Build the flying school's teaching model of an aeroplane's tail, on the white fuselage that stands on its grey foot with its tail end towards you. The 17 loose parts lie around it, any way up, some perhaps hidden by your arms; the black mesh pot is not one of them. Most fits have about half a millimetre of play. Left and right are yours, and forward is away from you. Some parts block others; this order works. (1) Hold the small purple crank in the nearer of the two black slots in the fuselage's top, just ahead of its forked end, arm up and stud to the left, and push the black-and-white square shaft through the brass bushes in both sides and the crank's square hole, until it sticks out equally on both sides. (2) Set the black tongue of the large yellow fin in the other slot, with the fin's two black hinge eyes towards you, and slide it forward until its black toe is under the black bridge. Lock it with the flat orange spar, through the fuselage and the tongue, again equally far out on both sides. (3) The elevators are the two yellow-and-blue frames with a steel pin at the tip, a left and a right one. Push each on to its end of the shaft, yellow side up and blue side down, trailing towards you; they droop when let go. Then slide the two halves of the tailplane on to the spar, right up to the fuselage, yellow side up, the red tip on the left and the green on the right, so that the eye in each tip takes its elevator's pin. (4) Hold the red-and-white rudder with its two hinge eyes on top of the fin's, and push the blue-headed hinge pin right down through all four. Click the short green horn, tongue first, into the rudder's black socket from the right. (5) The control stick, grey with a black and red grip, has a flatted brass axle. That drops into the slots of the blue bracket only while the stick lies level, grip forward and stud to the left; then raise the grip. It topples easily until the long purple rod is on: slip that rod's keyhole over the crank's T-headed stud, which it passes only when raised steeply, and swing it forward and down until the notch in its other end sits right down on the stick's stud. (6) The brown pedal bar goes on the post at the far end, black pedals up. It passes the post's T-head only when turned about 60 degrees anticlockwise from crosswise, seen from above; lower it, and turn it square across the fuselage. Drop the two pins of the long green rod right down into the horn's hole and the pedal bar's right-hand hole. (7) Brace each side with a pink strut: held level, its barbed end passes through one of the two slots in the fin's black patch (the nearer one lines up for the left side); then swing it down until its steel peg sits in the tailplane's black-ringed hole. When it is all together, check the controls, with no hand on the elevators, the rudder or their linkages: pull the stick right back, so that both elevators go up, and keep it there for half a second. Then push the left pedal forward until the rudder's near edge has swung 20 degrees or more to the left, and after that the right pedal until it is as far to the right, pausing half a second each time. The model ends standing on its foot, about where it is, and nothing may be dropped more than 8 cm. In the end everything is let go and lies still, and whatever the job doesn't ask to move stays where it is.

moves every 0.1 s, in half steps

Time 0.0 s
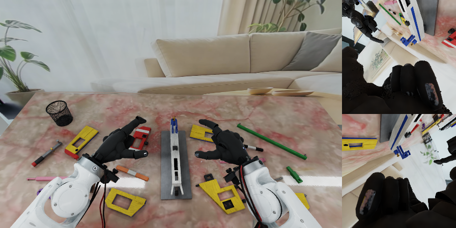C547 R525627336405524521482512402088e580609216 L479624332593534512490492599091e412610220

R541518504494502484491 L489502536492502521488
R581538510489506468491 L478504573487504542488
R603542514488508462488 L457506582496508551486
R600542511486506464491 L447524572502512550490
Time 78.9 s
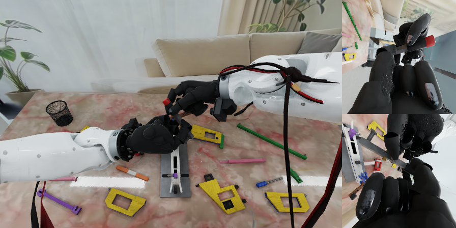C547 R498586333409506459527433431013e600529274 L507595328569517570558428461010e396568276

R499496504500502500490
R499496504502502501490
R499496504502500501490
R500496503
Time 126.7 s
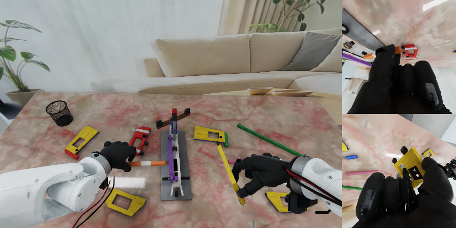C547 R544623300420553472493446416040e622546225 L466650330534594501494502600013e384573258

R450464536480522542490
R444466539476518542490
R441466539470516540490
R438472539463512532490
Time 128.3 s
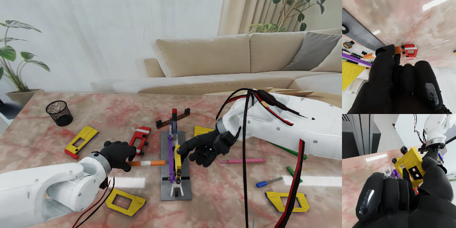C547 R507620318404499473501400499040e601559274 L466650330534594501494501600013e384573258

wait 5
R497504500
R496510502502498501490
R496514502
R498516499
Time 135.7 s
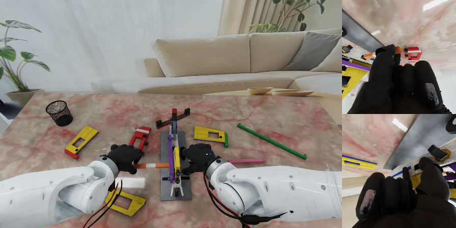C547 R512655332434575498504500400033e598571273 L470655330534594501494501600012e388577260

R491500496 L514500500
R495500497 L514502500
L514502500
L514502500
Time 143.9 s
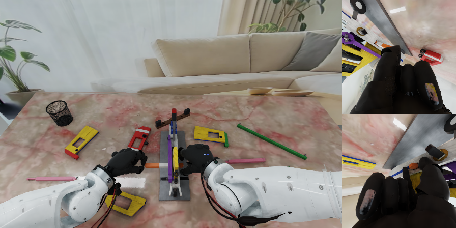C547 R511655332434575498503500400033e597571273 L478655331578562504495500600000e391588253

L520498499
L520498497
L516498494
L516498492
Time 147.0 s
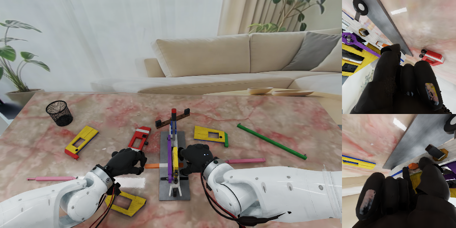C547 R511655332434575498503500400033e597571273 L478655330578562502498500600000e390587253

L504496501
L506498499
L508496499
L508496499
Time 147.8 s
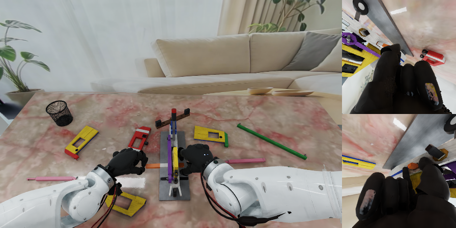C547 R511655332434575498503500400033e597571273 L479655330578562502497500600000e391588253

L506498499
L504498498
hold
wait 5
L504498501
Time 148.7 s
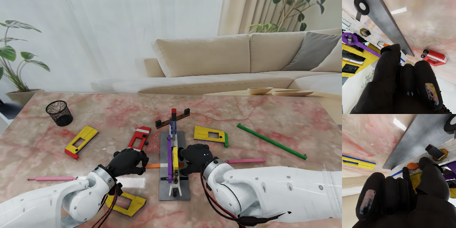C547 R511655332434575498503500400033e597571273 L479654330578562502498500600000e391588253

L512498501
L512498501
L513498499
L516498499
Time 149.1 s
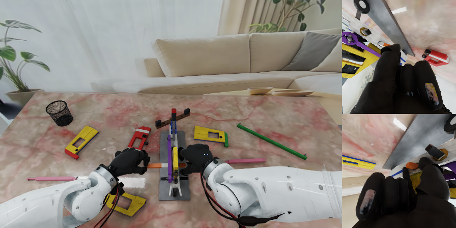C547 R511655332434575498503500400033e597571273 L481654330578562503497499600000e391588253

L513500499
L510500497
L506500499
hold
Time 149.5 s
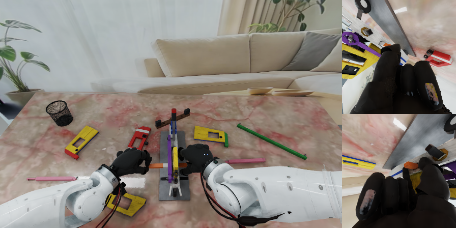C547 R511655332434575498503500400033e597571273 L482654330578562502498499600000e392589254

hold
L506502499
L509502501
L512500501
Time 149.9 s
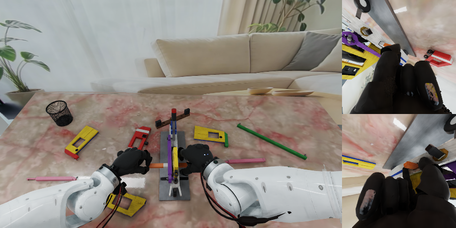C547 R511655332434575498503500400033e597571273 L482654331578563503497499600000e392589254

L516500499
L520500497
L522500496
L519500494
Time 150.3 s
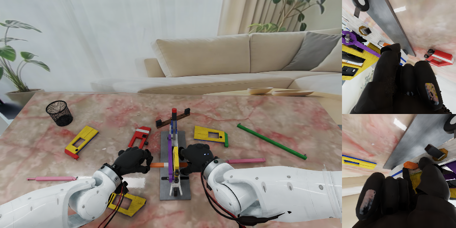C547 R511655332434575499502501400033e597571273 L483654331578563504496499600000e393589254

R498502496 L517500493
R498502496 L516500492
R498502496 L516500492
R496502495 L516500492
R498502496 L516500492
R498502496 L516500492
R498502496 L516500492
R496502495 L516500492
R498502496 L516500492
R498502496 L516500492
R496502495 L516500492
R496502495 L516500492
R498502496 L511500495
R498502496 L505500496500502500500
R496502495 L500500500
R496502495 L499500502500500500500
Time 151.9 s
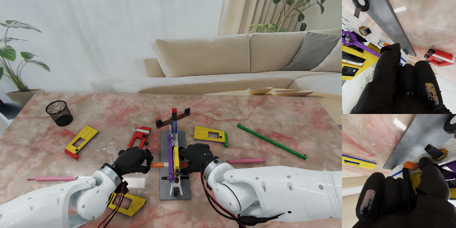C547 R511655332434576499502501400033e597571273 L483654331578563503497499600000e393589254

R498502496
R498502496
R496502495
R496502495
R498502496
R498502496
R496502495
R496502495
R498502496
R498502496
R496502495
R496502495
R498502496
R498502496 L498502499
R496502495 L496502495
R496502495 L495502494500500497500
R498502496 L495502494
R498502496 L495504497
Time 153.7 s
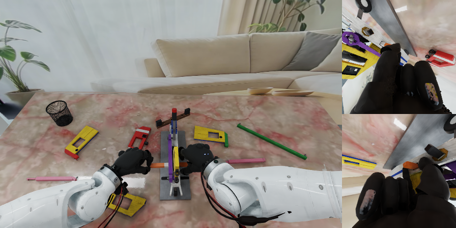C547 R511655332434575499502501400033e597571273 L483654330579562503497499600000e393589254

R498502496 L497504498
R498502496 L500502497
R498502496 L502502497
R498502496 L505502496
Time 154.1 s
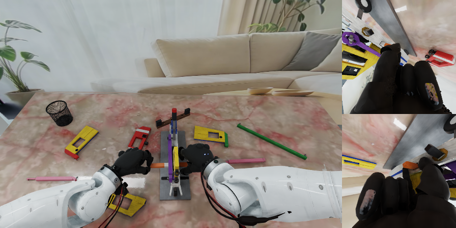C547 R511655332434575499503500400033e597571273 L484654330578562503497499600000e393589254

R498502496 L505502496
R498502496 L508502496
R498502496 L511502495
R498502496 L511502495
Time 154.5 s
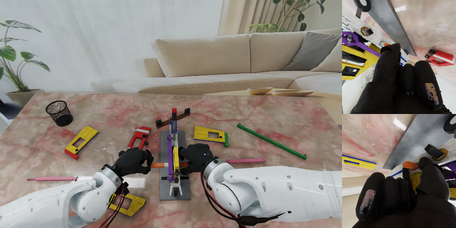C547 R511655332434575499503500400033e597571273 L484654331578562504496498600000e393590254

R498502496 L509502494
R498502496 L509502494
R498502496 L509502494
R498502496 L507502493
R498502496 L507502493
R498502496 L507502493
R498502496 L507502493
R498502496 L507502493
R498502496 L507502493
R498502496 L507502493
R498502496 L507502493
R498502496 L507502493
R498502496 L507502493
R498502496 L507502493
R498502496 L507500493497504498500
R498502496 L507500493
R498502496 L506500495
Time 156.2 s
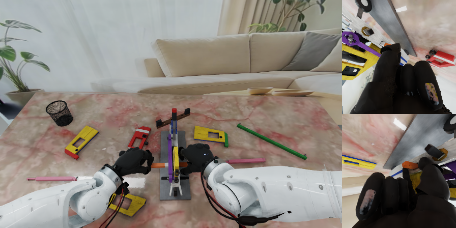C547 R511655332434575499503500400033e597571273 L484654331578562503497499600000e393589254

R498502496 L503498495
R498502496 L505498496
R498502496 L507498497
R498502496 L507498497
R498502496 L508496499
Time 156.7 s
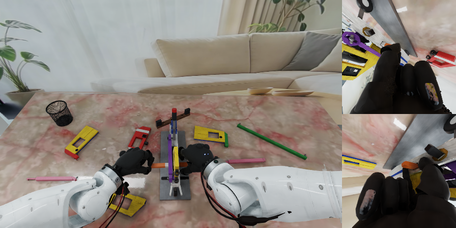C547 R511655332434575499503500400033e597571273 L485654330578562503497499600000e393589254

R498502496 L508496499
R498502496 L507498497
R498502496 L504500498
R498502496
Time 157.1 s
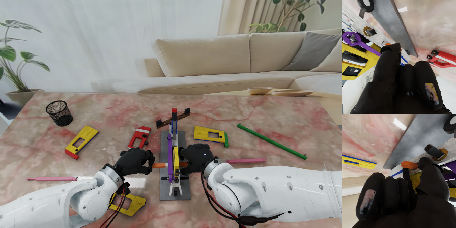C547 R511655332434575499503500400033e597571273 L485653330579562502498499600000e393590254

R498502496
R498502496
R498502496
R498502496
R498502496
R498502496
R498502496
R498502496
R498502496
R498502496
R498502496
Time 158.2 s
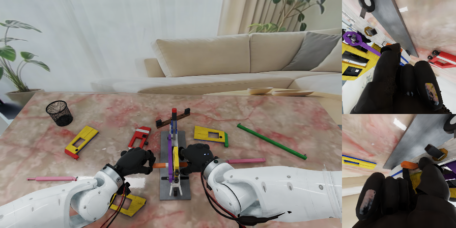C547 R511655332434575499503500400033e597571273 L486653330579562502498500600000e393590254

R498502496 L490500500500500500514
R498502496 L483498500500500500510
R498502496 L480502498500500500511
L479504495501498498505
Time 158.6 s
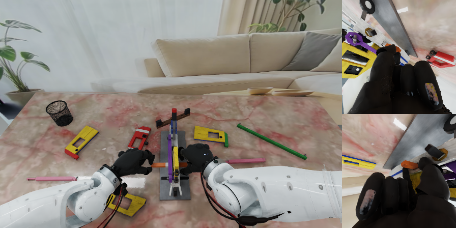C547 R511654332434575499503500400033e597571273 L483653329579561502498500600010e392589254

L483508493501498496500
L485512490499500494500
L489508495
L493506500501498498500
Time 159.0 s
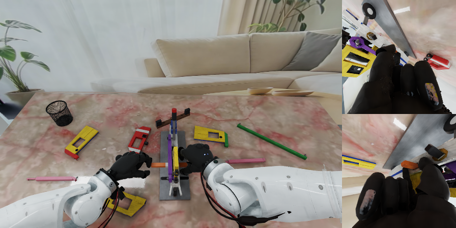C547 R511655332434575499503501400033e597571273 L481655327581558501498500600011e391589252

L497504500
L503504500
L507500500
L509498501
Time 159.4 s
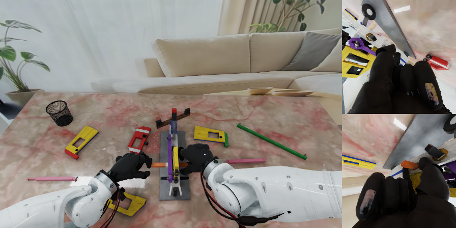C547 R511655332434575499503501400033e597571273 L482656327581558502497500600011e392590252

L512498501
L514496500
L517496500
L516496499
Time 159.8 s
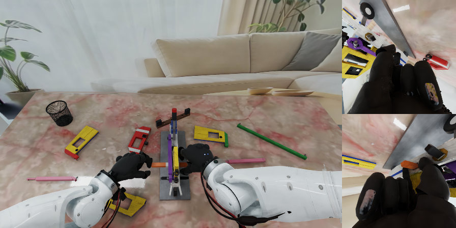C547 R511654332434575499503501400033e597571273 L482656327581559503496500600011e392590252

L514496498
L514496498
L514496498
L514496498
L514496498
L514496498
L514496498
L514496498
L514496498
L514496498
L514496498
L514496498
L514496498
L514496498
L508498499
L503500500500500500500
L499502502
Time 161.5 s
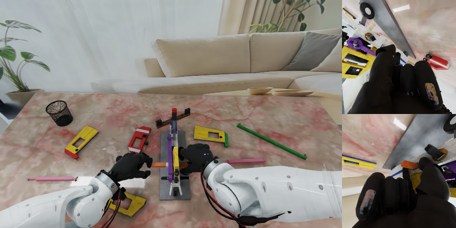C547 R511654332434575499503501400033e597571273 L482656328581558503496500600011e392590252

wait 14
L501500498
L501498498
hold
L501496498
L504496498
L507496497
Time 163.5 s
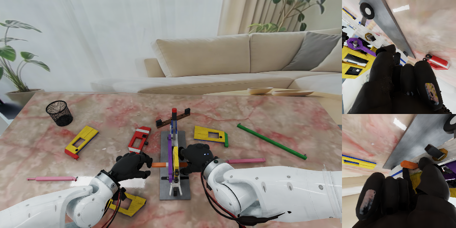C547 R511654332434575499503501400033e597571273 L482656327581559503496500600011e392590252

L507494497
L508494499
L507494500
L506496502
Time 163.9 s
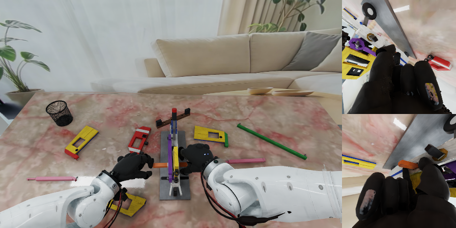C547 R511654332434575499503501400033e597571273 L483656327581559503497500600011e392590252

L506496502
L507494500
L504496501
L504496501
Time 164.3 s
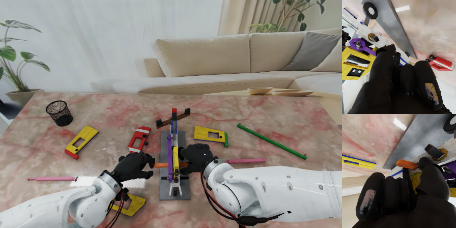C547 R511654332434575499503501400033e597571273 L484655327581559503496500600011e393590252

hold
hold
hold
L499498502
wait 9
L502498501
hold
L504498501
L506500499
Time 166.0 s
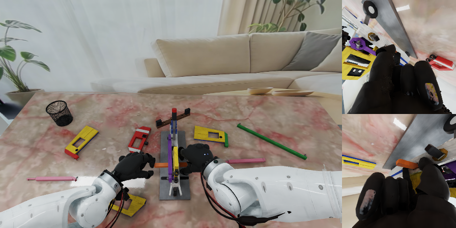C547 R511654332434575499503501400033e597571273 L485655327581559503496500600011e393590253

L506500499
L506498499
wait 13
L502500501
L503500500
R516486499 L479492495500502503500
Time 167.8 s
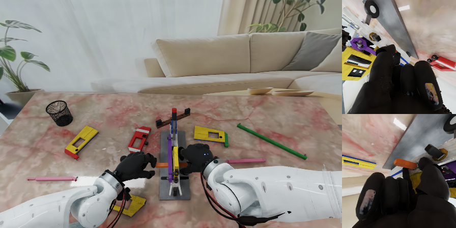C547 R511654331434575498503500400033e598570273 L485654327581559502497500600011e392590252

R531470497 L455484488500502507500
R546458508 L428486464505510521507
R553456515 L421492439507520532507
R535472513 L413500426505522538509
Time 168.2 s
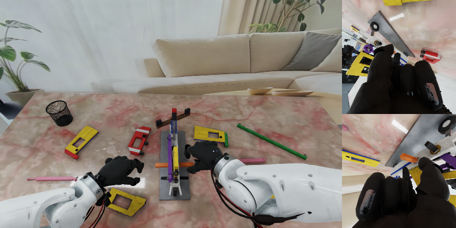C547 R517648330433575496504499400033e603565270 L472652318570571497507497600018e383579247

R519488511 L412498423505522538507
R510498510 L413498422506522536509
R514498512 L412498423508522537507
R514498512 L413498422505522538509
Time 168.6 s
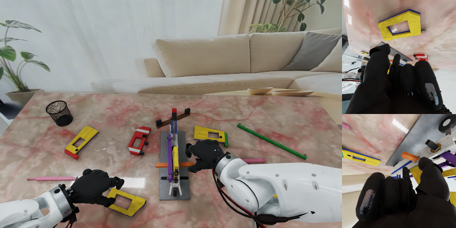C547 R517647331433575497504499400033e604564269 L454652302547588492525496597029e374564238

R512500511 L413498422505522538507
R508500506 L449498454502512521500
R505500503 L483500483
hold
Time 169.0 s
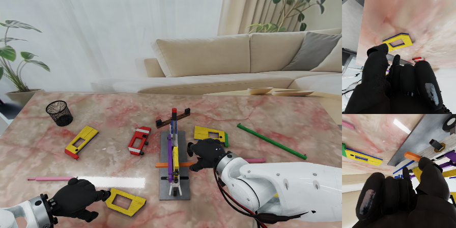C547 R519647332434575498503500400033e604565268 L446652295534593490533498594033e371556232

L497502498
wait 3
Re508520479
Re514542459
Re514552449
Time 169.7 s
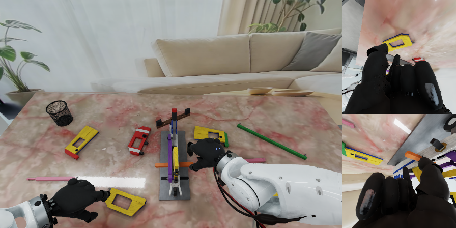C547 R518646332434575498504501400033e606569264 L446652294534593490533498594033e371556232

Re510554444
R505504496e507558439
R512510494e504562432
R515512493e499564426
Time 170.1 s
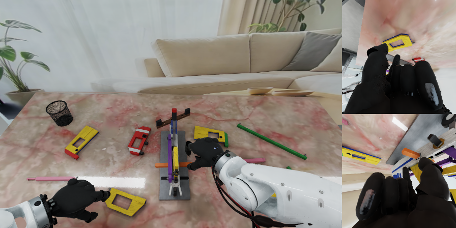C547 R516646332432574498504500400032e606577257 L446652294534593490533498594033e371556232

R517508497e493572419
R520510499e486580409
R527512500500502493500e478588399
R533514501500504493500e471594389
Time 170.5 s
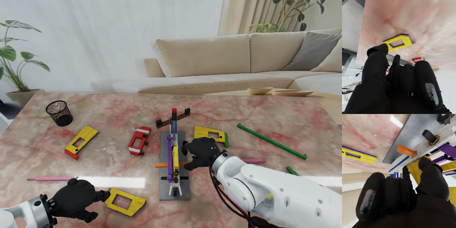C547 R513644331431572497506501400032e604583252 L446652294534593490533498594033e371556232

R540516502500506490500e460598379
R549520503498508489500e451602372
R559524503499510487500e441604365
R568528504498510486500e430606360
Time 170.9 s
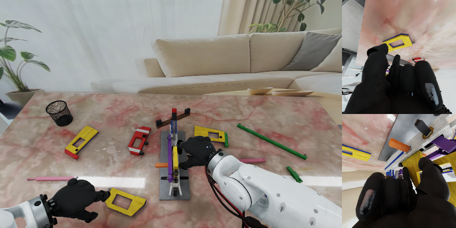C547 R509642331429570495509502400032e601591247 L446652294534593490533498594033e371556232

R578532504497512483500e419606355
R582536502495514482500e406606353
R589538502495514482500e394602352
R598546500494518481500e386596353
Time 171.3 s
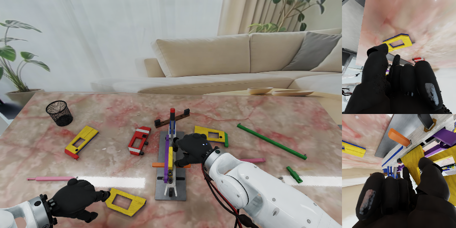C547 R505639332427568495511505401032e594599240 L446652294534593490533498594033e371556232

R609554498492520477500e402578368
R615564493489520478500e421560383
R618568492487520476500e441542400
R619570491487520474500
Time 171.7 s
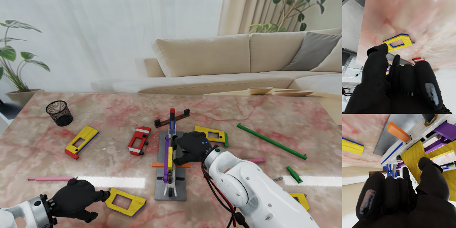C547 R505639333427568496511506401032e585607232 L446652294534593490533498594033e371556232

R613568492488520475500
R601560493490516476500e488508448
R593556492492514477500e486508451
R595558491489516478500
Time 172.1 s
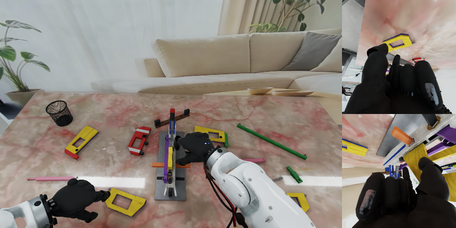C547 R507639333427568497510506401032e582609229 L446652294534593490533498594033e371556232

R596562489489516478500
R595560491490516476500
R573544493493512483500
R551526497494508491500
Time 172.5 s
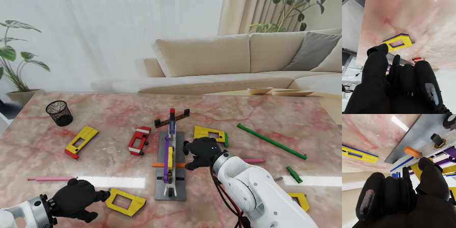C547 R515645332432574497505501400032e583608225 L446652294534593490533498594033e371556232

R532514500496506495500
R519508501
R510506500
R506502499
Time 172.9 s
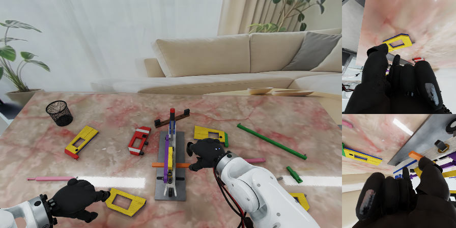C547 R518647332434575498503500400032e583608224 L446652294534593490533498594033e371556232

hold
hold
hold
hold
R526502487501500496500
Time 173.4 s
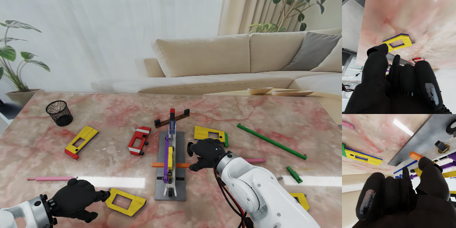C547 R519647331434575498503500400032e583608223 L446652294534593490533498594033e371556232

R554504472501500491500
R569506465501500491500
R542504476
R542504476499500494500
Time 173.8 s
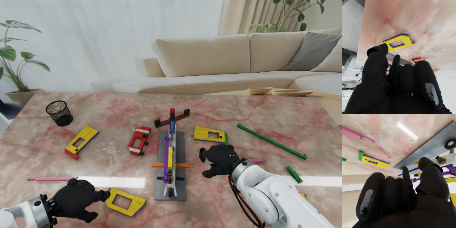C547 R530648326438578499503500400032e590603217 L446652294534593490533498594033e371556232

R553502469500500493500
R566506466501502491500
R544506475499500494500
R543504474499500494500
